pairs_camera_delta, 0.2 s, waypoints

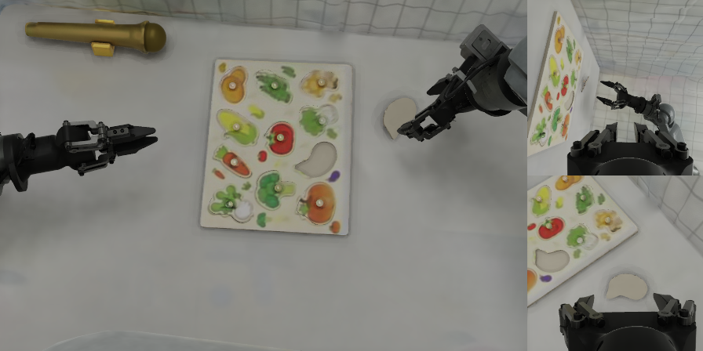R 240 -101 1104, -33 10 94, 61 -74 29, 86. L -160 -55 972, 98 -18 10, 1 -44 -90, 25. Camera 1086, 0 -31 -95

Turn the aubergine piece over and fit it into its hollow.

R: position x=-2 y=-3 z=+5 rotation rx=+0.0 ry=+0.3 rz=+3.9 grip=+1 | L: position x=+0 y=+0 z=+0 rotation rx=+0.4 ry=-0.2 rz=+0.3 grip=-1
